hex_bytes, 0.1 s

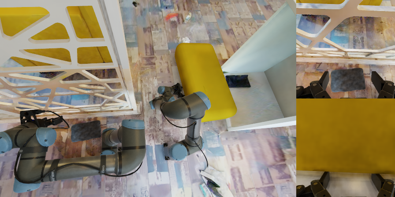R 412 1208 512, 85 50 16, 19 -1 -98, 87. L -533 790 151, -3 87 49, 99 -3 11, 87. Camera 1217, 3 94 34, 100 -4 0

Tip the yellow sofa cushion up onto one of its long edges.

8068047FA7DE7FA7DF000800800800800800800004
